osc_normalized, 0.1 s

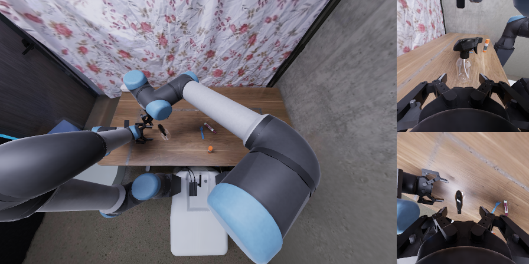R 341 209 252, 0 0 -100, 48 -88 0, 85. L 327 305 110, 17 -87 -46, -98 -19 1, 85. Camera -3 -1 835, 41 -2 -91, -4 -100 0

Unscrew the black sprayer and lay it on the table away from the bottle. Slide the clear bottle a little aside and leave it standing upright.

[0.002, 0.022, -0.002, -0.006, -0.002, 0.010, -1.00, 0.001, -0.002, -0.009, -0.010, -0.003, -0.006, -1.00]
